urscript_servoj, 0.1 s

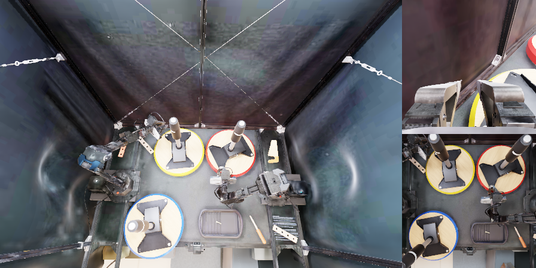R joints 16 21 33 -64 80 146, 110 -139 78, 92 0 -39, 0 100 1, 12. L joints 70 0 48 53 -33 -36, 375 229 138, 61 -68 -41, -75 -66 0, 19. Camera -217 9 1240, 43 -1 -90, 2 -100 2
servoj([0.2818, 0.3624, 0.5738, -1.1239, 1.3902, 2.5441]) # right
rq_move(207) # right
servoj([1.2232, -0.0041, 0.8433, 0.9235, -0.5772, -0.6294]) # left
rq_move(176) # left

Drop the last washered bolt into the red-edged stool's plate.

servoj([0.2831, 0.3821, 0.5714, -1.1190, 1.3896, 2.5375]) # right
rq_move(255) # right
rq_move(177) # left
